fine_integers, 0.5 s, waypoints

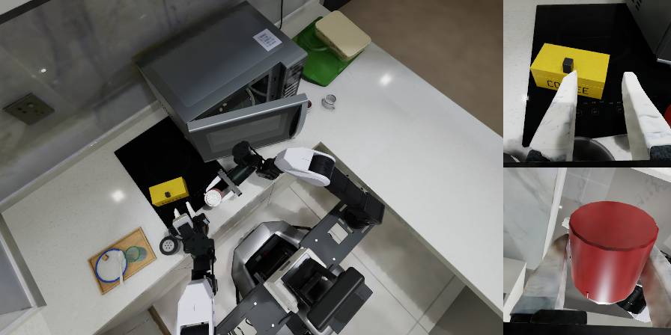R 391 38 114, 0 99 -17, -97 -4 -25, 56. L 414 140 154, 95 -19 -23, -19 -98 4, 35. Camera 164 69 926, 26 -23 -94, -66 -75 0
39079,3785,11392,-14579,11260,9497,5627,41395,13971,15360,23467,-1920,18483,3535

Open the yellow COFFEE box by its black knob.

39074,3783,11467,-14596,11238,9461,1607,45827,16729,11360,23647,-3097,17698,3430
